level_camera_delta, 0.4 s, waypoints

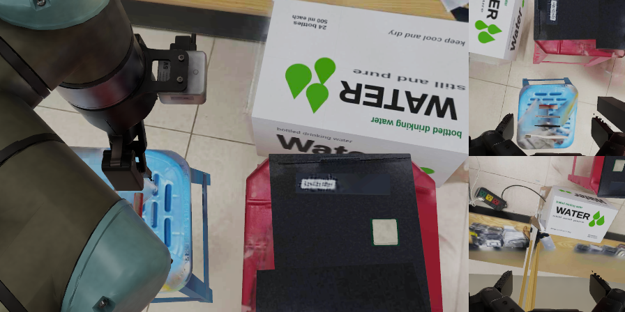R 360 413 224, 1 87 50, -100 1 1, 88. L -153 623 225, -1 100 0, -1 0 -100, 87. Camera 1285, -8 95 30, 100 9 0

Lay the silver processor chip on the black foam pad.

done
